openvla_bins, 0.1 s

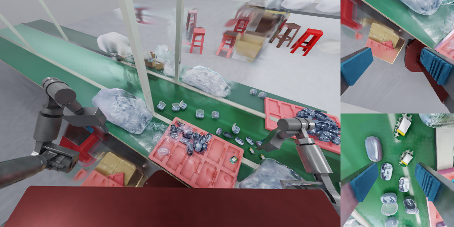R 572 197 728, 7 51 86, -75 60 -29, 57. L -379 89 616, 1 61 79, 100 -1 -1, 74. Base. Camera 814, -1 -58 -81

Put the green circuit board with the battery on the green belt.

110 135 123 126 127 128 221 128 128 128 128 128 128 255 128 128 128
